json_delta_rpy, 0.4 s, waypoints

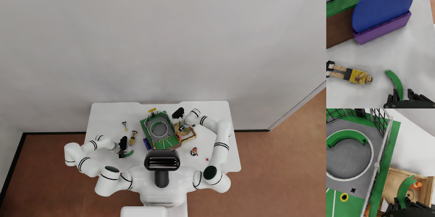R 418 -140 119, 15 14 -98, 69 -72 1, 16. L 249 291 48, 1 -21 -98, -100 0 -1, 26. Camera -129 -25 1441, 48 2 -88, -1 -100 -2

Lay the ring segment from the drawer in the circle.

{"right": {"position": {"x": -14.9, "y": 30.3, "z": 95.0}, "rotation": {"roll": -0.6, "pitch": -0.2, "yaw": 11.9}, "grip": 0.02}, "left": {"position": {"x": 0.1, "y": 0.2, "z": 0.1}, "grip": 0.42}}
